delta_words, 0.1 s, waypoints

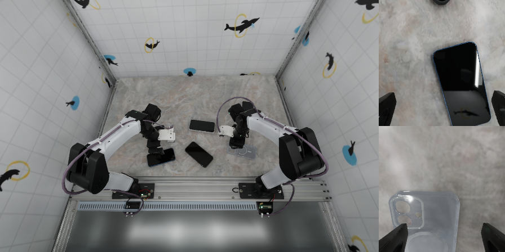R 207 811 361, -6 100 0, 25 2 97, 69. L -164 765 331, 28 96 -5, 1 -6 -100, 92. Camera 852, -3 87 49, 100 4 0

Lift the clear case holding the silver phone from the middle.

R right 2 up 27 near 3 tipright 1 open 1 L right 29 away 22 tipnear 2 cw 3 tipleft 2 open 1
